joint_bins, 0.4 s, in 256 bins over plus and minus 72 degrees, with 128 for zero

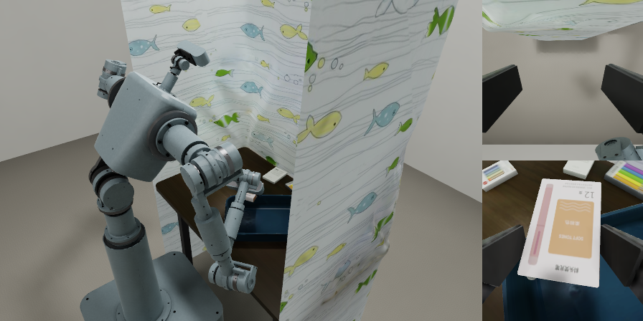R joints 140 -77 -116 -120 22 82 -1, 356 -97 125, 50 41 -76, 60 -80 -4, 81. L joints -14 45 -62 -107 97 -134 -140, 333 473 373, 0 -3 -100, -100 0 0, 88. Camera -397 -1065 1130, 49 67 -56, 81 -59 0

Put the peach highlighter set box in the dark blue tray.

113 159 137 125 161 107 107 172 128 128 128 128 128 128 128 254
